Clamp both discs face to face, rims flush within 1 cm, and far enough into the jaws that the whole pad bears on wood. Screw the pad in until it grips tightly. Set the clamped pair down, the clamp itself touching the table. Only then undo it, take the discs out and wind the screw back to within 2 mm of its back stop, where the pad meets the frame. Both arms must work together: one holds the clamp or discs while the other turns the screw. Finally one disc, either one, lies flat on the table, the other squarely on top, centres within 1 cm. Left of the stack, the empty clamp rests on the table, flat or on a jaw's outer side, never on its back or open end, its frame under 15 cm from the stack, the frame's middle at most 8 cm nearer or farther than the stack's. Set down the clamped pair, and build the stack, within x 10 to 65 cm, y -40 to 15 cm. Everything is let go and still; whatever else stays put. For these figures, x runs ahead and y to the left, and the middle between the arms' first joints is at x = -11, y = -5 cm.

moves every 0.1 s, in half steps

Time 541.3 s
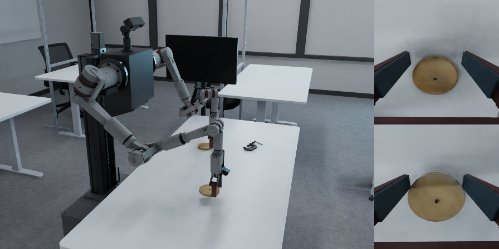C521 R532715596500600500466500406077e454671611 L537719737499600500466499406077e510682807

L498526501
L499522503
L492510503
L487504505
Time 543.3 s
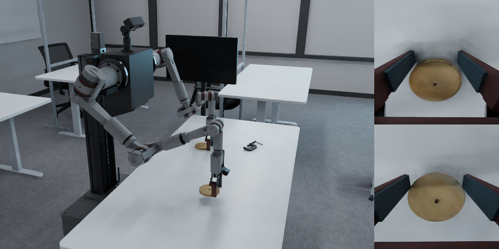C521 R532715596500600500466500406077e454671611 L533723738500600500466500406066e507684809

L498476501
L500480500
L501480497
L502474499
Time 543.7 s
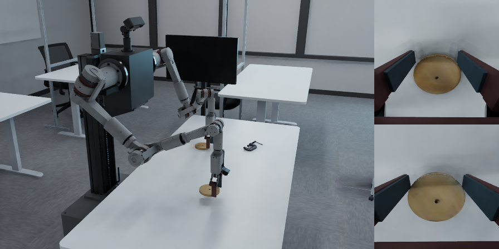C521 R532715596500600500466500406077e454671611 L532719739499600501465500406066e508684808

L501472497
L499472498
L499484498
L502496499
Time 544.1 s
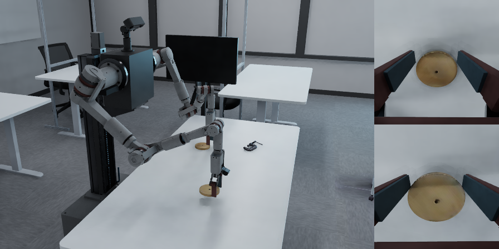C521 R532715596500600500466500406077e454671611 L532715739500600500465500406066e509683806

hold
hold
L508496497500500500512
L514490493500500500512
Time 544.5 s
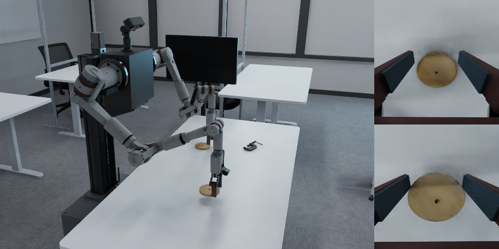C521 R532715596500600500466500406077e454671611 L534714738500600500466500406072e510682806

L511492496500500500509
L504498499
hold
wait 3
L496512501
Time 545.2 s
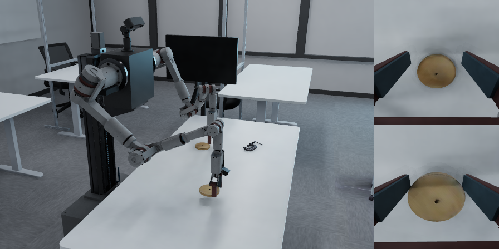C521 R532715596500600500466500406077e454671611 L535714738500600500466500406077e511682805

L492522503
L494520502
L496522501
L496524501
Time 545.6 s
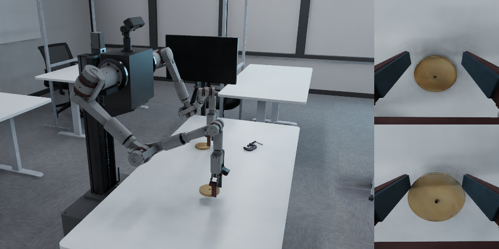C521 R532715596500600500466500406077e454671611 L534718738499600500466499406077e509683807

L497520503
L499520503
L498526501
L498522501
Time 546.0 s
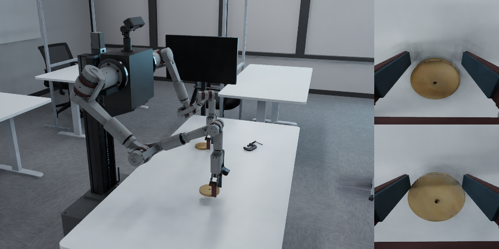C521 R532715596500600500466500406077e454671611 L533723738499600500466499406077e507684809

L493510505
L487502505
L483502506
L483502506
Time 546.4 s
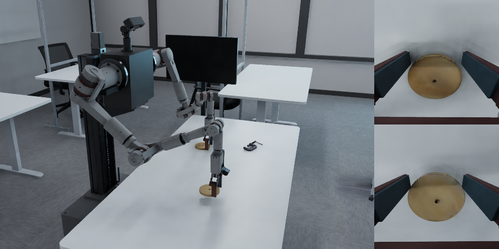C521 R532715596500600500466500406077e454671611 L531724739499600499465499406077e505685810

L487500505
L489500504
L494500502
hold
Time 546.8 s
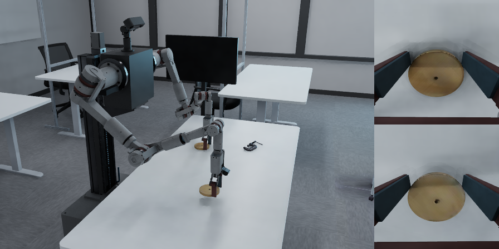C521 R532715596500600500466500406077e454671611 L529724739499600499465499406077e504686811

L500500500499500498489
L500500500500500500489
L498500501500500500490
L500500500499500498491
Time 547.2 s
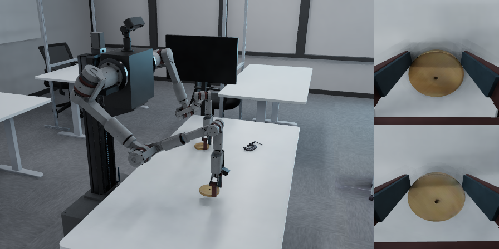C521 R532715596500600500466500406077e454671611 L529724739500600499465499406075e504686811

L500502500500500500491
hold
hold
L500488500
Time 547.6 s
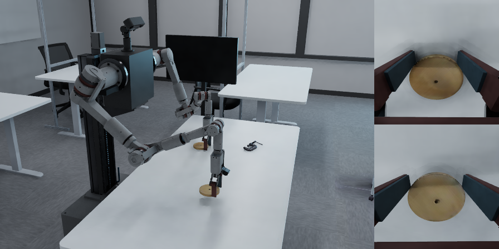C521 R532715596500600500466500406077e454671611 L529724740500600500466500406065e504686811

L500476500
L500480500
L500500500
L500500500
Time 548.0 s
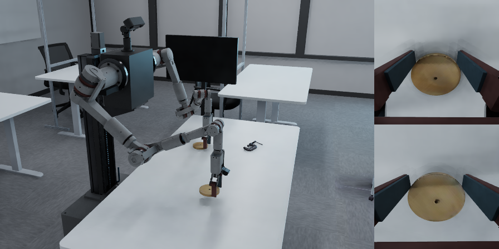C521 R532715596500600500466500406077e454671611 L528721740500600500465500406065e505686810

L500496500
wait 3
L507500502500490500512
L514502503500480500512
L512504509500472500509
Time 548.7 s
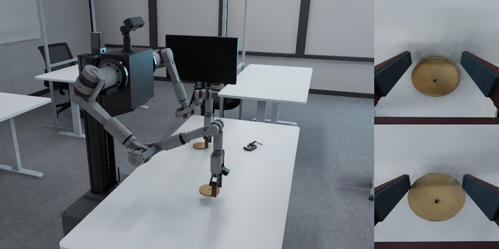C521 R532715596500600500466500406077e454671611 L530721741500600500475500403076e504686810

L507506512500466500500
L501510515500464500500
L499510515500464500500
L499506509501480502500
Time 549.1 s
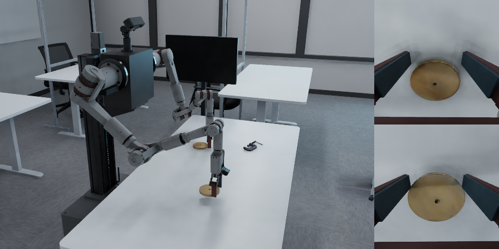C521 R532715596500600500466500406077e454671611 L531723744500600500501500400077e499689809

L498504507500482500500
L498504511500472500500
L495506510500480500500
L496506506500482500500
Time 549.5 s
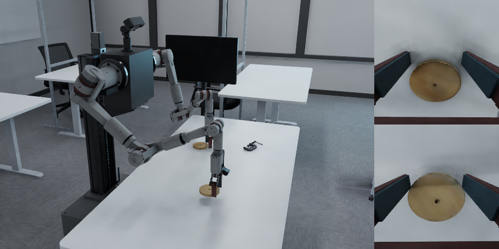C521 R532715596500600500466500406077e454671611 L531724746500600500517500401077e495691808

L495504508498478501500
L495504508498478501500
L496504506500488500500e478508487
L494502500e484506486
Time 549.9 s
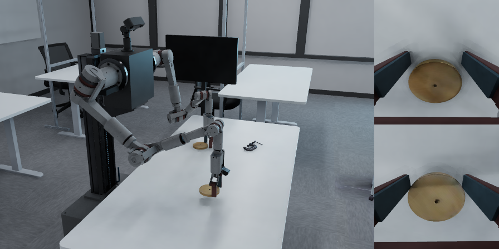C521 R532715596500600500466500406077e454671611 L530724747500600500529500404077e491692807

L490502495
L492502496
L493502498
L496500499
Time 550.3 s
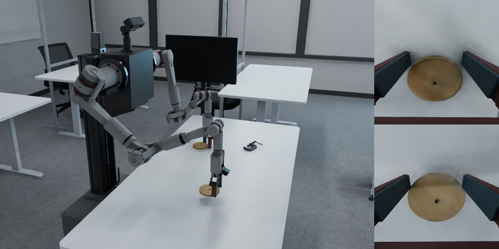C521 R532715596500600500466500406077e454671611 L529724747500600500529500404077e490693807

L497500499
L495500498
L495500498
L495500498
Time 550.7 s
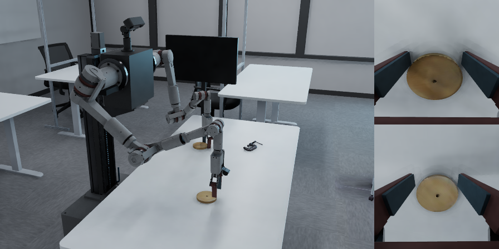C521 R532715596500600500466500406066e454671611 L528724746500600500529500404077e489693806

L496500499e490504489
L496500499e488504490
L495502498
L496500499
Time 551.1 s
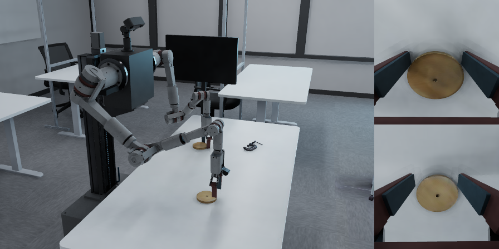C521 R532715596500600500466500406066e454671611 L527724746500600500529500404077e488694805

L496500499
hold
L497500499
L495500498
L495500498500500500489
